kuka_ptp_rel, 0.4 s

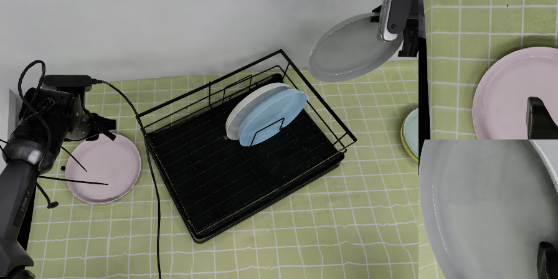R joints -5 109 -121 20 67 -96, 500 -276 324, 63 23 -74, 77 -11 63, 9. L joints -4 99 -77 12 52 -9, 407 305 146, 33 16 -93, 1 -99 -17, 22. Camera 89 66 732, 42 -4 -91, -8 -100 0

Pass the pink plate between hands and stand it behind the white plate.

R: PTP_REL {A1 -1.12, A2 -10.60, A3 16.96, A4 7.68, A5 -3.39, A6 -13.31}
R: GRIP(0.0)
L: PTP_REL {A1 7.81, A2 0.30, A3 1.84, A4 -8.10, A5 2.37, A6 4.63}
L: GRIP(22.5)
